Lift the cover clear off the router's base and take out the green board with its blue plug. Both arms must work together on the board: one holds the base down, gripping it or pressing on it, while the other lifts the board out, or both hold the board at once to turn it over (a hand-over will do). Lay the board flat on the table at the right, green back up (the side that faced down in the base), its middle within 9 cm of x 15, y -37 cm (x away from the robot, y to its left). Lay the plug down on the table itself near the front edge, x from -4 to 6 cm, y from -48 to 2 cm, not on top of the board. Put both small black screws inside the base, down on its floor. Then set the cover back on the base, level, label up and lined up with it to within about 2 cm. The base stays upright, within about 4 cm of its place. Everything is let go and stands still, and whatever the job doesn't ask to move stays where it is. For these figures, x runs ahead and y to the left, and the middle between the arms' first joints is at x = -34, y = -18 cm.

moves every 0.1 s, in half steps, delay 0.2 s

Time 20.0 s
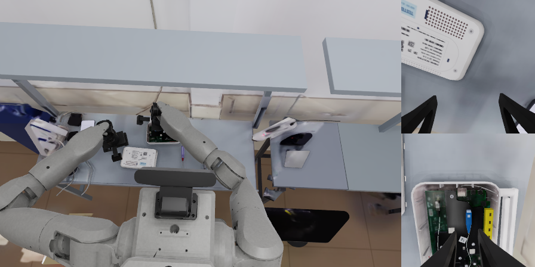C567 R449829394482598500497499600026e533775315 L403822365501600499405501469073e341741280

L486500499
L488500499
L490500500
L493500500
L496500499
hold
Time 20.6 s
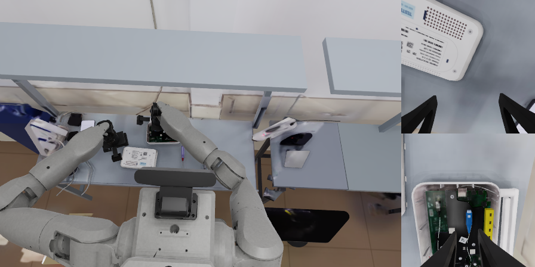C567 R449829394482598500497499600026e532775315 L403822365500600499405500470073e341741280

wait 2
R493512502
R486526505500502500500
R489534502
R488534493
R494528495
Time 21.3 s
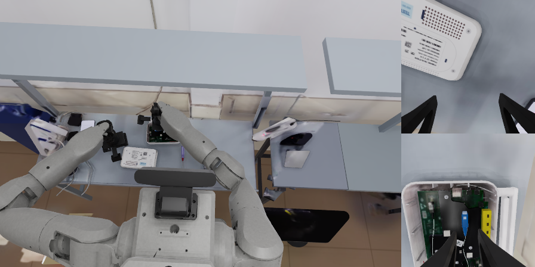C567 R449832396482598501498499600026e531775315 L403822365500600499405500470073e341741280

R500520500
R500512500
R499510502
R497508500502500501484
R496506499502500501484
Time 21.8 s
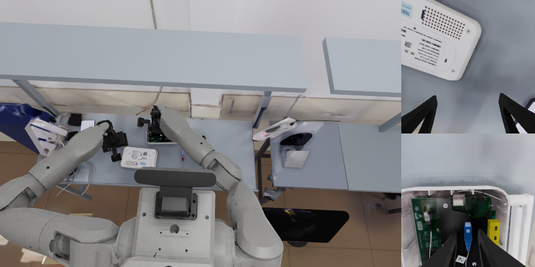C567 R448838395482598500498499600026e529776313 L403822365500600499405499470073e341741280

R498506499500500500482
R500504500501500498491
R501506498501500498493
R503504500501500498493
R502504501500500500493
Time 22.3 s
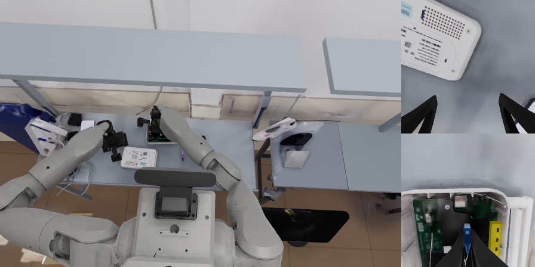C567 R447838395481598501498499600007e529776313 L403822365500600499405499470073e341741280

hold
R503504500
R501492498
R501480498
R502454494500498500493
R506434492501494498493
R533452465502472497493
R559472441506452495493
R578494421505442494493
R586508414502442491493
